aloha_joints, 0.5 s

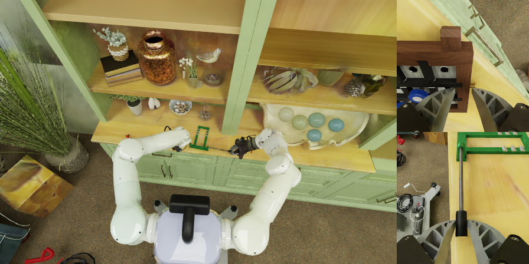R joints 3 -55 -60 -49 83 -19 59, 528 -205 36, 8 64 -76, 99 -13 -1, 13. L joints -1 -70 33 -73 12 16 -65, 566 195 27, 36 34 -87, -68 73 0, 21. Camera -100 -33 1222, 54 3 -84, 7 -100 1
[-0.020, -1.223, 0.584, -1.282, 0.214, 0.280, -1.130, 0.27, 0.059, -0.961, -1.047, -0.850, 1.442, -0.338, 1.029, 0.17]

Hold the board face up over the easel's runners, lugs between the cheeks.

[-0.016, -1.222, 0.586, -1.282, 0.219, 0.277, -1.123, 0.00, 0.059, -0.961, -1.047, -0.850, 1.442, -0.338, 1.029, 0.00]
